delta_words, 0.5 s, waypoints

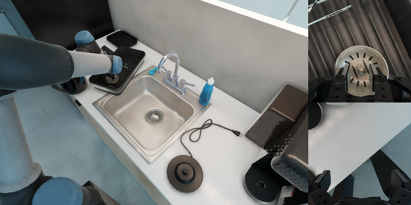R 299 442 -52, 0 100 -1, 5 -1 -100, 85. L -267 683 739, 19 97 17, 70 -1 -72, 27. Camera 746, -1 79 62, 100 1 0

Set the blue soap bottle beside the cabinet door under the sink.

R right 0 L right 27 up 91 near 51 tipaway 1 cw 7 tipright 1 open 1
